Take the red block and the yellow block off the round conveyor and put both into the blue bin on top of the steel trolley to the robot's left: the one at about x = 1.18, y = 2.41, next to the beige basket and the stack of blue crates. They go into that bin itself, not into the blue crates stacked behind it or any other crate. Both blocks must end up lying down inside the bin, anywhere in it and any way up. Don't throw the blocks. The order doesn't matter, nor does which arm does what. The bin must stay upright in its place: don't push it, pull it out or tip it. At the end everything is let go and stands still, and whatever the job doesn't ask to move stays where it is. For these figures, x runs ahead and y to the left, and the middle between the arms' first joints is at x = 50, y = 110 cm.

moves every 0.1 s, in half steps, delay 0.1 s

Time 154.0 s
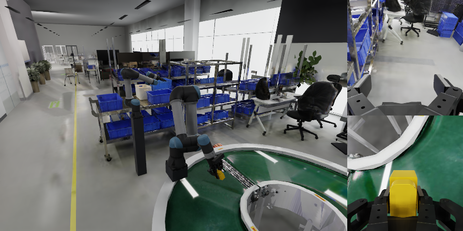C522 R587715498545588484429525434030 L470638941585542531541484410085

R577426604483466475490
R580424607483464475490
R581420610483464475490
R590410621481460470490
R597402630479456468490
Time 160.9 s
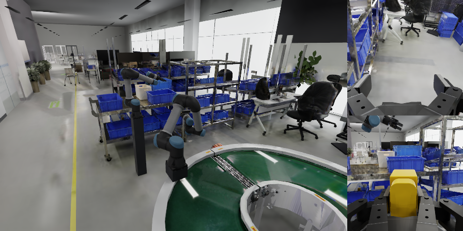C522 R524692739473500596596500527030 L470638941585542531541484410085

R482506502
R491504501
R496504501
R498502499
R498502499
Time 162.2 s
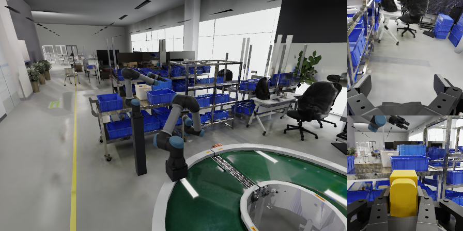C522 R522693740472500596596500528030 L478639937588540526537478410085

L707536344454536474500
L667528369463530479500
L678536336456534479500
L686546299449540481500
L650538331458534486500
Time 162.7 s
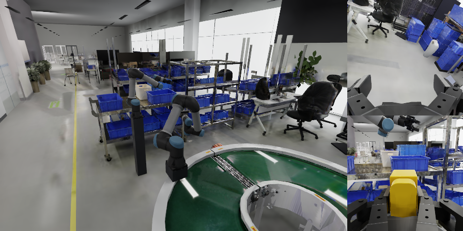C522 R522693740472500596596500528030 L505644915595532503518455412085

L660548288449542487500
L616536339463532492500
L627550287454540493500
L630564234444550496500
L603554275454542499500
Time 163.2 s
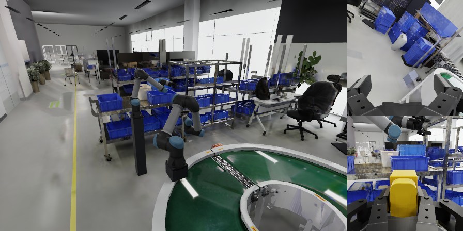C522 R522693740472500596596500528030 L527651886594525477499435424085

L599568225446550503500
L565552294461538504500
L559566245453546507500
L539552304464536507500
L531568251456546512500
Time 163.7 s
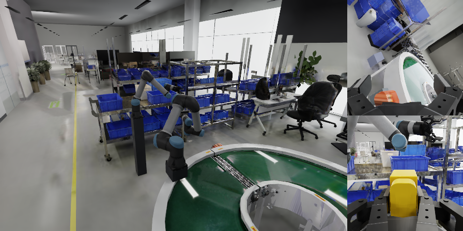C522 R522693740472500596596500528030 L540660850586517451484418444085

L513584207449554519500
L504570257459546516500
L483582226457554521500
L481562299469540517500
L461574272467546523500
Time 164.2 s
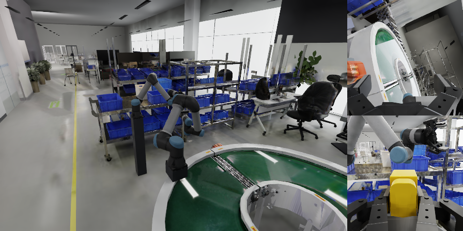C522 R522693740472500596596500528030 L541671812569510429481407469085

L438584251466552526500
L445570300471542522500
L426578287471546524500
L414580293474548527500
L402582296476548528500
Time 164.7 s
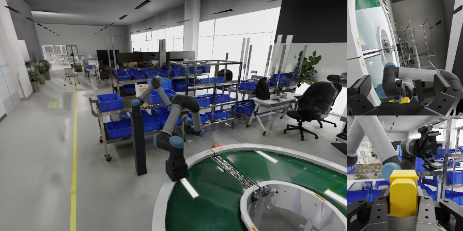C522 R522693740472500596596500528030 L533682779550504413488402488085

L401578312478546528500
L409566345483540524500
L428550387487530519500
L453534427492520512500
L472520459496512507500
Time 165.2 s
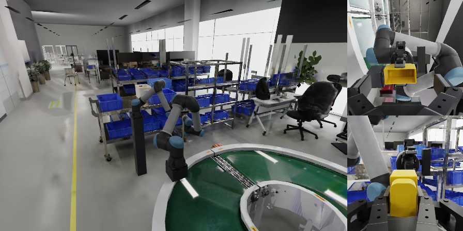C522 R522693740472500596596500528030 L520692756531501405499400499085

L484512478497506503500
L493506489
L496504494
L497502497
hold
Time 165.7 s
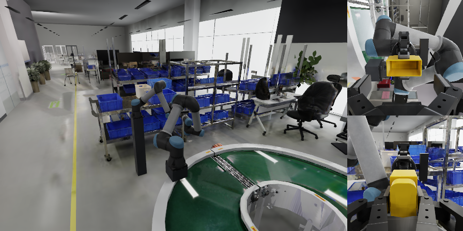C522 R522693740472500596596500528030 L518693753528500404500400500085

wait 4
L506498489
L510498478
L513496467
L515496461
L513498467
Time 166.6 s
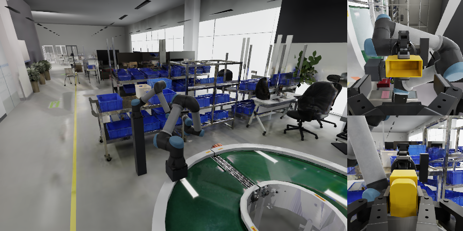C522 R522693740472500596596500528030 L519693750528500404500400500085

L513498467
L511498468
L511498468
L511498468
L512498470
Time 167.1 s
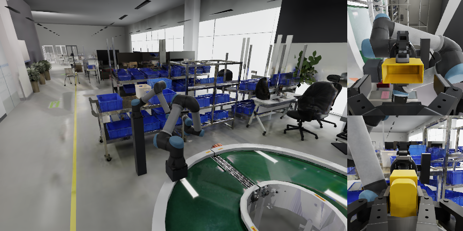C522 R522693740472500596596500528030 L520692745528500404500400500085

L512500472
L510500478
L509500480
L508500482
L508500484
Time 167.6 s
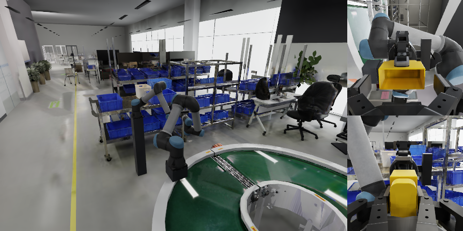C522 R522693740472500596596500528030 L522692741528500404500400500085

L508500484
L505502485
L505502485
L504502487
L506500489
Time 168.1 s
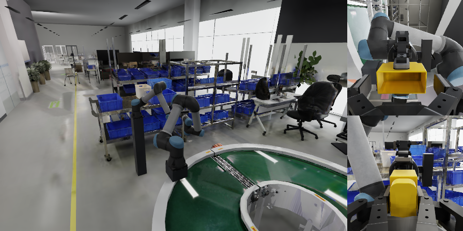C522 R522693740472500596596500528030 L522692739528500404500400500085

L506500489
L505500491
L505500491
L505502491
L505502491
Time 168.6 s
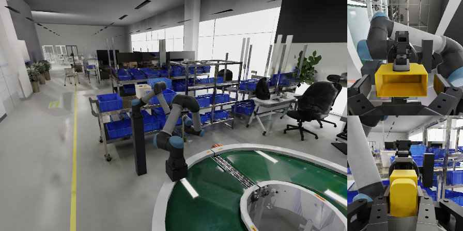C522 R522693740472500596596500528030 L523692737528500404500400500085

L504502493
L504500493
L503500492
L503500492
L503500492
